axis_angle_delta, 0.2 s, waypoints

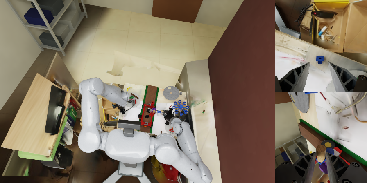R 357 -236 106, 67 43 -61, -70 7 -71, 15. L 352 117 53, -3 8 -100, 93 38 1, 36. Camera -155 -47 1355, 48 3 -88, 10 -99 2

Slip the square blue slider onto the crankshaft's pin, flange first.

right rotation: -0.21 0.82 0.53 0.5; gripper: 0.6
left position: 0.1 0.1 -1.2; rotation: -0.38 -0.08 0.92 0.6; gripper: 3.5
